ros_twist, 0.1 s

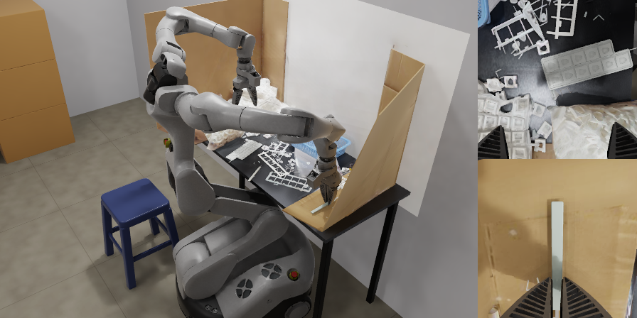R 270 -252 21, 19 6 -98, -32 95 0, 10. L 128 344 175, 0 0 -100, -95 -31 0, 119. Base. Camera -574 -1497 1226, 28 78 -56, 94 -34 0

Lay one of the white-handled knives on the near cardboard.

right_twist: {linear: {x: 0.011, y: 0.006, z: -0.003}, angular: {x: 0.02, y: -0.04, z: -0.02}}
right_gripper: {position: 0.030}
left_twist: {linear: {x: 0.000, y: 0.000, z: 0.000}, angular: {x: 0.00, y: 0.00, z: 0.00}}
left_gripper: {position: 0.119}
cmd_vel: {linear: {x: 0.000, y: 0.000}, angular: {z: 0.00}}
